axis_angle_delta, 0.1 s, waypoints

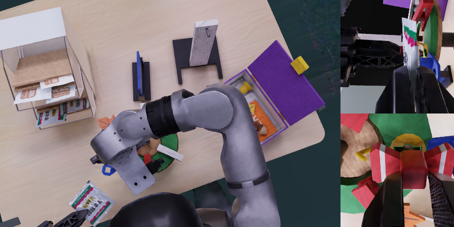R 204 35 141, 1 1 -100, -27 96 0, 14. L 112 148 146, 27 -96 -6, -7 4 -100, 2. Camera 93 -26 968, 19 -7 -98, -34 -94 0

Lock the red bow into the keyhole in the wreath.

right position: 0.1 0.0 -0.8; rotation: 0.41 -0.91 -0.01 0.7; gripper: 0.0
left position: 0.0 0.0 0.0; rotation: 0.33 0.87 0.36 0.1; gripper: 0.0
